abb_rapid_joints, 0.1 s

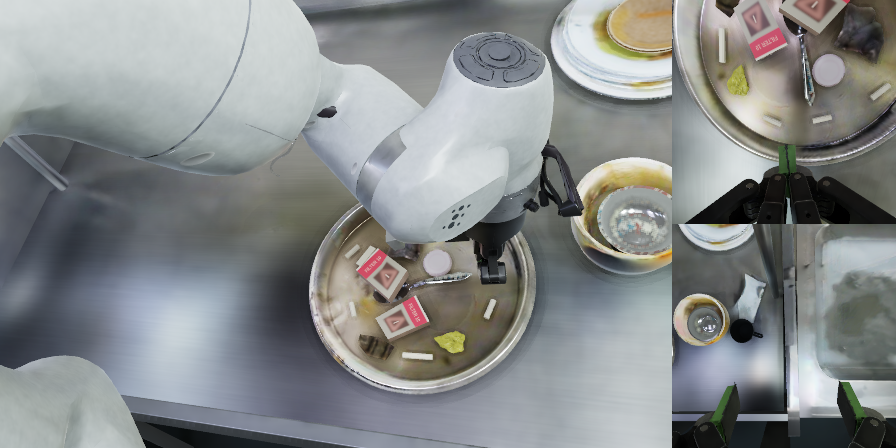R joints -3 -62 -7 -161 -3 125 -7, 346 -353 384, 44 1 -90, 3 -100 0, 88. L joints -43 4 8 -149 12 151 -143, 367 70 83, 4 11 -99, 99 16 6, 1. Camera 4 1 721, 51 35 -78, 20 -94 -28
T_ROB_R: MoveAbsJ [-2.7,-62.0,-7.1,-161.1,-3.2,124.7,-7.0], vmax, fine, tool0;
T_ROB_R: g_MoveTo 87.5;
T_ROB_L: MoveAbsJ [-42.5,4.2,8.1,-148.6,11.8,151.3,-143.2], vmax, fine, tool0;
T_ROB_L: g_MoveTo 0.5;

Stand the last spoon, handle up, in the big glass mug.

T_ROB_R: g_MoveTo 87.6;
T_ROB_L: MoveAbsJ [-43.4,7.6,8.1,-144.5,15.6,146.9,-147.4], vmax, fine, tool0;
T_ROB_L: g_MoveTo 35.6;
